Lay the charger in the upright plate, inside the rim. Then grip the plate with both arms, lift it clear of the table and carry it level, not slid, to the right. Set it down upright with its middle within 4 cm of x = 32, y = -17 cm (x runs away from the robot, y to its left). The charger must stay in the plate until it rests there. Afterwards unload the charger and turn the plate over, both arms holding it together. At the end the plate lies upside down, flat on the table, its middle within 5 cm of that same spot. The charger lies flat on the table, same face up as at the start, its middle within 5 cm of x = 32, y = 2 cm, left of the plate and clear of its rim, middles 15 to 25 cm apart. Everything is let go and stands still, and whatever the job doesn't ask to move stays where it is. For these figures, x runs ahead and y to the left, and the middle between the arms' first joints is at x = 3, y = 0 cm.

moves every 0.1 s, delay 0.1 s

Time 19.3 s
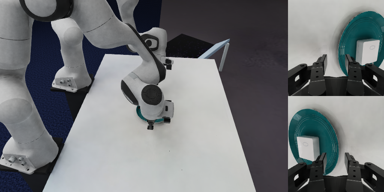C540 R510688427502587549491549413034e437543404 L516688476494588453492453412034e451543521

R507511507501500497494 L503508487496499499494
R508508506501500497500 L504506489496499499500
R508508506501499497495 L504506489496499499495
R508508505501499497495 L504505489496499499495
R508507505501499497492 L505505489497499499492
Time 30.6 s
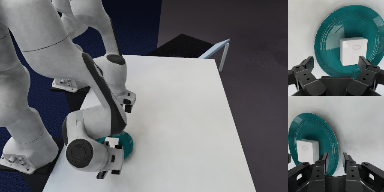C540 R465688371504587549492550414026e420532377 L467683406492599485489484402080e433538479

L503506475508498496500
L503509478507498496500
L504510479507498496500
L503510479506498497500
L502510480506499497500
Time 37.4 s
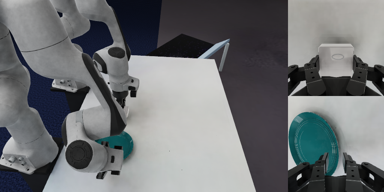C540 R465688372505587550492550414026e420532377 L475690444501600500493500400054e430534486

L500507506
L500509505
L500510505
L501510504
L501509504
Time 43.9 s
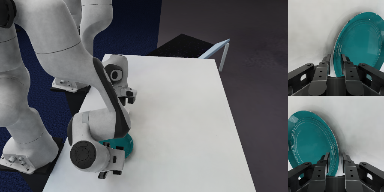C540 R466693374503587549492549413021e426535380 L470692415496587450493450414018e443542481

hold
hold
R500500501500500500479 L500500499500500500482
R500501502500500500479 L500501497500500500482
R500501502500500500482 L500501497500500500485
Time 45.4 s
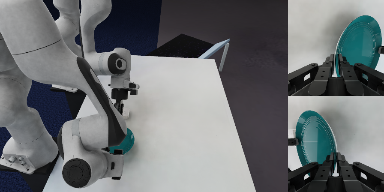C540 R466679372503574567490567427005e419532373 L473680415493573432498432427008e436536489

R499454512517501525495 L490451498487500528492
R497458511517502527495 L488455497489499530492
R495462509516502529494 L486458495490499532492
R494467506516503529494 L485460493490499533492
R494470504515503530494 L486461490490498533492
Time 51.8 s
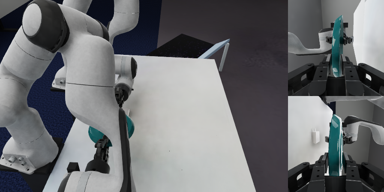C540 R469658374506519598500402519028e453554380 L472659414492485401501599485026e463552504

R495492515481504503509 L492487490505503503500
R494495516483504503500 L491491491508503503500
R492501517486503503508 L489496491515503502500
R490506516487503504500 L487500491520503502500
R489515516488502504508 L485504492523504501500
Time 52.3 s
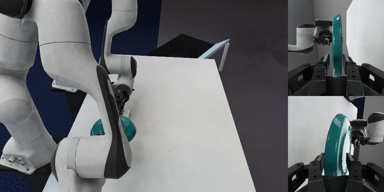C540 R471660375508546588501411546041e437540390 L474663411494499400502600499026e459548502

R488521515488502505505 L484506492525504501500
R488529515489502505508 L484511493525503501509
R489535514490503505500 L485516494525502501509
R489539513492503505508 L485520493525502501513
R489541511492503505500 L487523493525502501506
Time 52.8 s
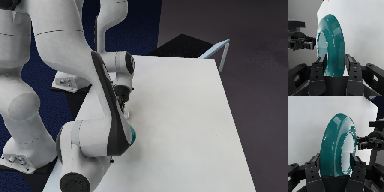C540 R470670377508561579502421561052e431538395 L472674409493534406504594533037e449542495

R489530508495502504500 L490512493517501502505
R488529505496502503500 L493510491515501501506
R488526504497501502500 L495509490513500501506
R489526503498501502500 L496509490512500501505
R488524501 L495509490511500502506
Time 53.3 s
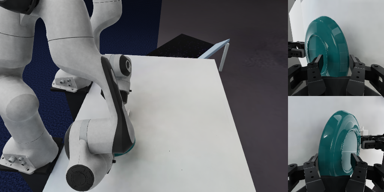C540 R470680379508567574504426567054e436541398 L471683409493556417507583555047e446541490

R489521500 L496508490509500502506
R490517500 L496507490507500502506
R493514499 L497507491506499502500
R494509499 L497503492503499503500
R495508499 L497503492503499503500
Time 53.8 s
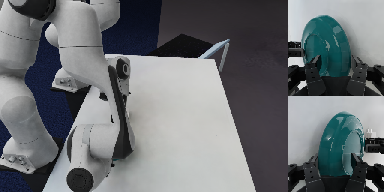C540 R469686379507568573505427568054e441545399 L470687408493564424508576564053e446542486

R496508499 L498503493504499503500
R496509499 L498504493505499502500
R495507498 L497502493504499502500
R495504498 L497500493502499502500e504502501
R495502499 L497497494e503501503
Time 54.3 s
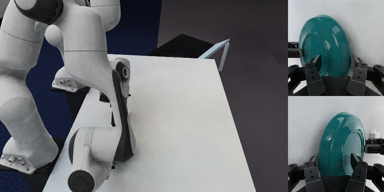C540 R468689378507569572505428569054e444547399 L470690407493569428508573568053e448543485

R496500500 L498496495
R497499502 L500495496
R497498502503501501500 L500495496
R497498502 L500495497
R497498502 L500496497
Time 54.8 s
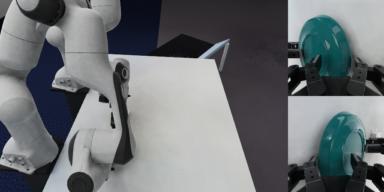C540 R468689378507568573506427568054e445548399 L470690407493569428506573569053e448544485

R498499503 L499497497
R498499503 L498498497
R498499503 L498498498
R498499503 L498498498
R498499503 L499498498
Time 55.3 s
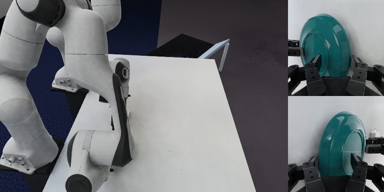C540 R468689378508568573507426567054e445548398 L470689407493568427505573568053e448543485

R499499502 L499498499
hold
hold
hold
hold
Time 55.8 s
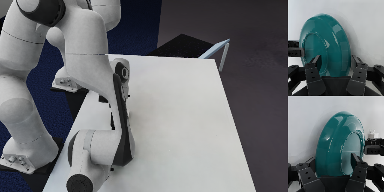C540 R468689378507567574506426567054e445548398 L469689406493568427505573568053e448543485

R500500497 L501501504
R499501494 L501502507
R499502490 L502503510
R499502486 L502504514
R499503482 L501503517
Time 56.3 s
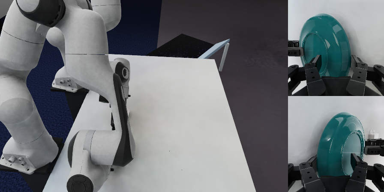C540 R467689377506567574506426567054e446548397 L470689407493569428506573568053e449543486

R499503481 L500503520
R498502479 L499501523
R498500478 L499498524
R498495478 L499492525
R499490478 L498487526
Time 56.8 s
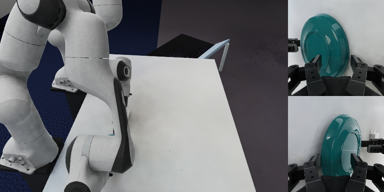C540 R467689373506567574507426566054e447548395 L471689411493568427506573568053e447542488

R499483479 L497482524500502497500
R500479481 L496478523500505495500
R501469481 L495469524499510489500
R501460482 L494461525499514485500
R502453483499503499500 L494455528499516482500
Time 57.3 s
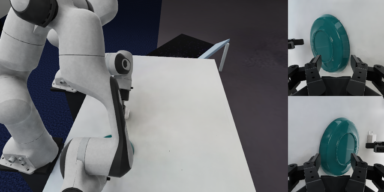C540 R465681366504567574505426567054e443545393 L473681415492568427517573566053e438537491

R503450485499504499500 L494451530499517480500
R504463492500504499500 L493464527499513485500
R503479499501504499500 L492479523500507491500
R500493503501504500500 L491493518500503496500
R498500502500503501500 L491501514
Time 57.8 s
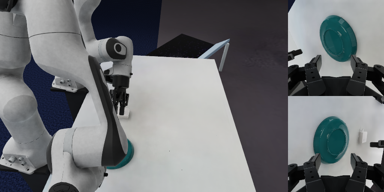C540 R467668362506567574503426567054e432537391 L473668419494568427539569561053e421530494

R496503501499503502500 L493504511
R496503500499503502500 L494504510
R497503499499503501500 L496503509
R499503498 L498501506
R500502498 L500500503
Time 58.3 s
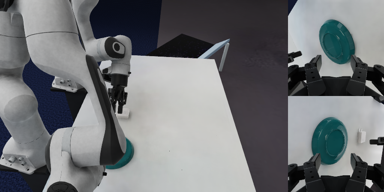C540 R466669362506567574506426567054e430537390 L471669422493569428538569561053e419530494

hold
hold
hold
hold
hold
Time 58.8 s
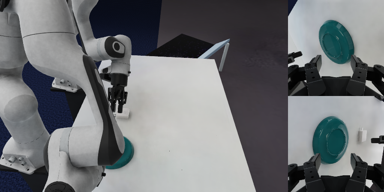C540 R466669362508567573506426567054e429536389 L471669422493568427539569561053e418530494

hold
hold
hold
hold
hold
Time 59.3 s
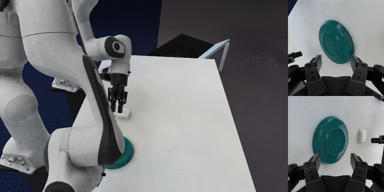C540 R466669362508567573506426567054e429536389 L471669422493568427539569561053e418530494

hold
hold
hold
hold
hold
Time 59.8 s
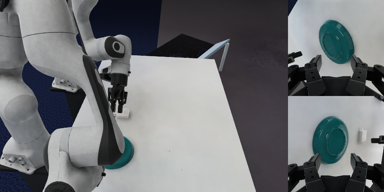C540 R466669362508567573506426567054e429536389 L471669422493568427539569561053e418530494

hold
hold
hold
hold
hold
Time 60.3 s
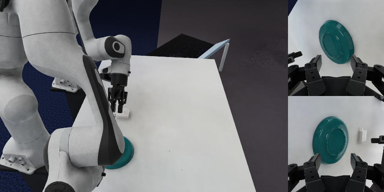C540 R466669362508567573506426567054e429536389 L471669422493568427539569561053e418530494

done
